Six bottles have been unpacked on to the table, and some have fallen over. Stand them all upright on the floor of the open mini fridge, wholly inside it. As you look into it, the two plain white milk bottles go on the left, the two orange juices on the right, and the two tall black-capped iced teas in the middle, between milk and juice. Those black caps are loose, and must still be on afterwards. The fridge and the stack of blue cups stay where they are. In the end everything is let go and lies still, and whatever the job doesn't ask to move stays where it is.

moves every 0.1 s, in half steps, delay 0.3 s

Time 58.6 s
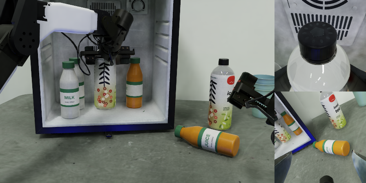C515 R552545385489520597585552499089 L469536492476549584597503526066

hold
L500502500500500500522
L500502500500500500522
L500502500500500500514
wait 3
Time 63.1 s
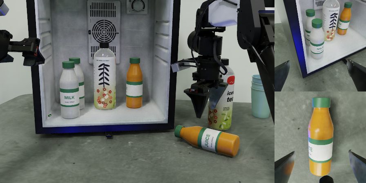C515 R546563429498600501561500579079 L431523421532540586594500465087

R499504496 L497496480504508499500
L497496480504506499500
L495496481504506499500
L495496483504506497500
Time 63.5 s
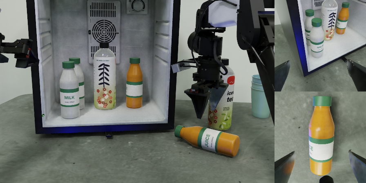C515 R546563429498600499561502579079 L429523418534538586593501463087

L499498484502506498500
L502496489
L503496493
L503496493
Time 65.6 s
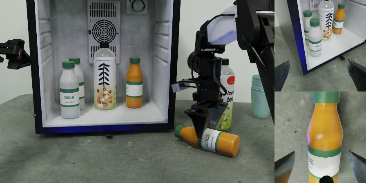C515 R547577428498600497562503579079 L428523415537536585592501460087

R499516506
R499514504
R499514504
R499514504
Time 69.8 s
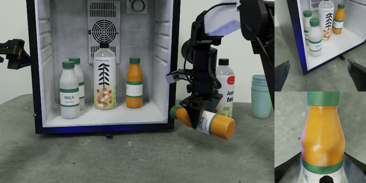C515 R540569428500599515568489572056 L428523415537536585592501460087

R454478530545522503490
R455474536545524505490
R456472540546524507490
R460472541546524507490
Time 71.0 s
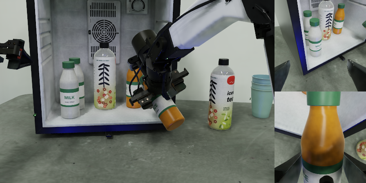C515 R514560443509563577590461521056 L428523415537536585592501460087

R479466546547528513490
R481462548547528515490
R483462547547530517490
R489466546548530519490
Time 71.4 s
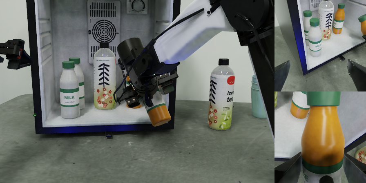C515 R508558451517545588593464500056 L428523415537536585592501460087

R491468544546528519490
R493472544544526519490
R493474544544526521490
R497484543542526522490
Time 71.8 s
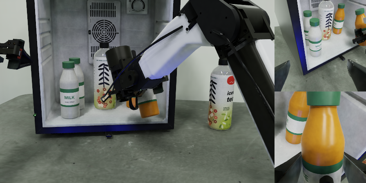C515 R504554461528524593594475478056 L428523415537536585592501460087

R500492536537522518490
R502496524527516514490
R507504515517510507490
R508510511511506504490
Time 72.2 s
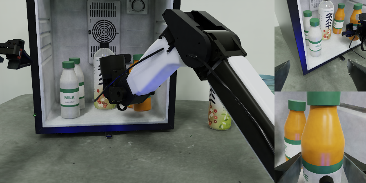C515 R502552471539505592592494462056 L428523415537536585592501460087

R508516509507504503490
R505516507505504503490
R503514508505502503490
R503514506507502503490
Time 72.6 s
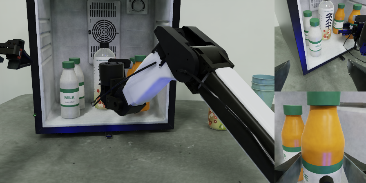C515 R503554473542501591591500458056 L428523415537536585592501460087

R503514508507502503490
R503510506
R500504502
hold
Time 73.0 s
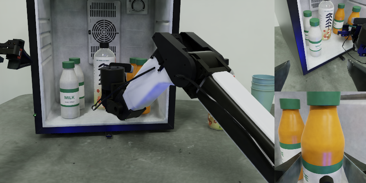C515 R503557475544500590590501456056 L428523415537536585592501460087

hold
hold
hold
hold
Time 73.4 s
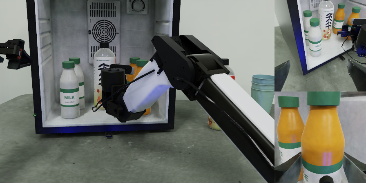C515 R503557475544499590590502456056 L428523415537536585592501460087

hold
hold
hold
R500502500500500500523
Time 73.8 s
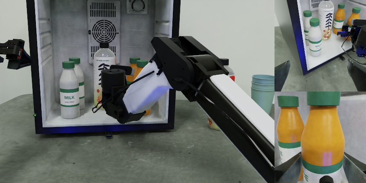C515 R503557475544498590590503456056 L428523415537536585592501460087

R500502500500500500523
R500506500498500498517
R500514500493500495500
R500514500493500497500
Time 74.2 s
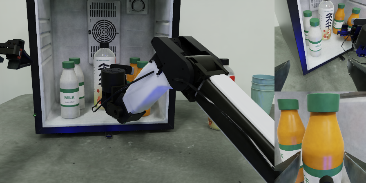C515 R503555475544497590590506456075 L428523415537536585592501460087

R500510498
R502506498
hold
hold
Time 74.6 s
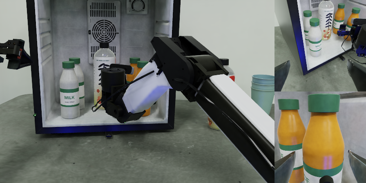C515 R503557475544498590590503456078 L428523415537536585592501460087

hold
hold
hold
hold
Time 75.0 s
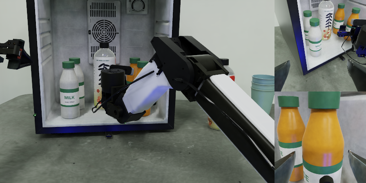C515 R503557475544499590590503456078 L428523415537536585592501460087

R488496478
R475492456
R468486440
R467484436
R490484437500496500500
R508484440498494498500
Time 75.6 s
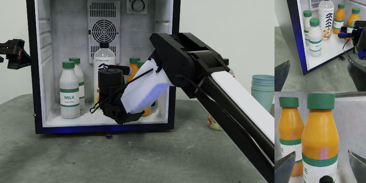C515 R500556468544499590590502456078 L428523415537536585592501460087

R531484452494490499500
R545488462492488501500
R557494475492486501500
R562498482490484502500
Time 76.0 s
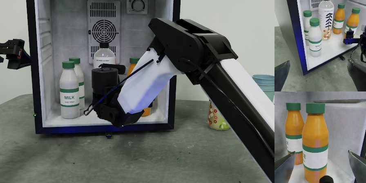C515 R501553456541501591591500459078 L428523415537536585592501460087

R561498488490484502500
R559496490490484504500
R558498493490484504500
R560498494490484504500
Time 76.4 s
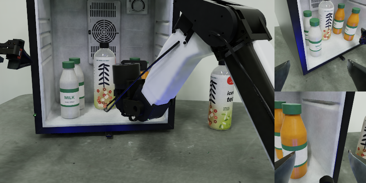C515 R513552451534507594594498466078 L428523415537536585592501460087

R560500496490484504500
R561500498490486502500
R559500501490486502500
R559498503490484502500
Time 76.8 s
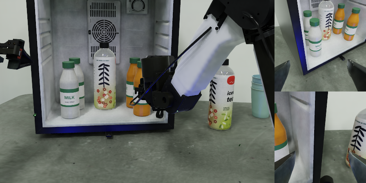C515 R526552449526514596597498474078 L428523415537536585592501460087

R559498505490484504500
R560498506490486502500
R560500506492486501500
R560500506492484501500
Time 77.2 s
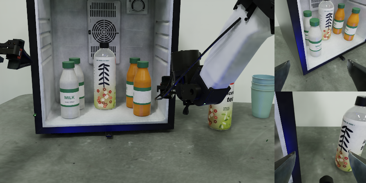C515 R539551449519521596598499481078 L428523415537536585592501460087

R533500505494488501500
R527498504496490501500
R529496503496488501500
R539492504498490500500
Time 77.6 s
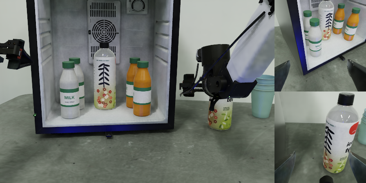C515 R551552450513526596599500487078 L428523415537536585592501460087

R519492505500492500500
R511494504500492500500
R513492504500494500500
R519492505500494500500
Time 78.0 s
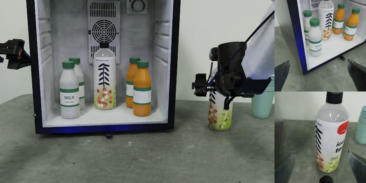C515 R557552450508529595600501491078 L428523415537536585592501460087

R515492506
R513492504500494500500
R511492504
R511492504
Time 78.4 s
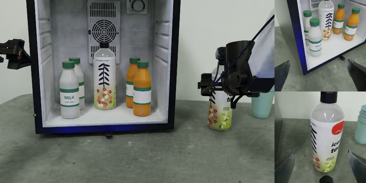C515 R560552450506530595600501494078 L428523415537536585592501460087

R509492503502496500500
R503492504
R498492502
R498490502
